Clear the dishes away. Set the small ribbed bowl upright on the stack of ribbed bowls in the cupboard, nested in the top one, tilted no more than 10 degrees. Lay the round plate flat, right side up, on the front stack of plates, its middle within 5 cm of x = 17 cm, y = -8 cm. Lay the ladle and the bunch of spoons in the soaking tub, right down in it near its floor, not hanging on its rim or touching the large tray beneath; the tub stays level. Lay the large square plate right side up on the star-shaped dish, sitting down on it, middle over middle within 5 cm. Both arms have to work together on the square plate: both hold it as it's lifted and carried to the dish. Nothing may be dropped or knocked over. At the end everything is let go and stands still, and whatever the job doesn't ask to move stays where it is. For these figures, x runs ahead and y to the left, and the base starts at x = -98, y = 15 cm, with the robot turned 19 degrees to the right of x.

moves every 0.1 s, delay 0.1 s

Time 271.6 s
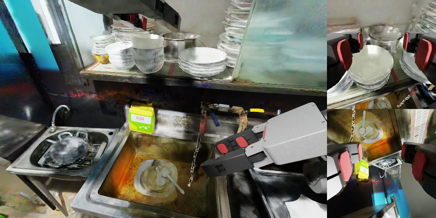C535 R544606330438575524443479420106e627589303 L496518396543537582589500453106e394517299 E500535

L492500497
L496502498
L496505498
L498506499
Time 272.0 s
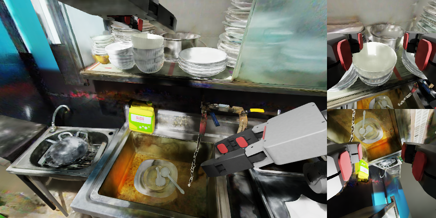C535 R544606330438575524443479420106e627589303 L493520395543537582588500453106e391518300 E500535

L499506501
L500503501
L500501500
L499483493502501500500
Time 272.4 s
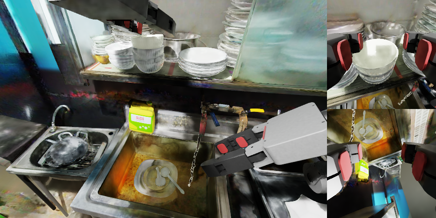C535 R544606330438575524443479420106e627589303 L493521395543537582588500453106e390518299 E500535

L498466487503502501500
L498473485504502502500
L498487486504502503500
L498494487504502503500
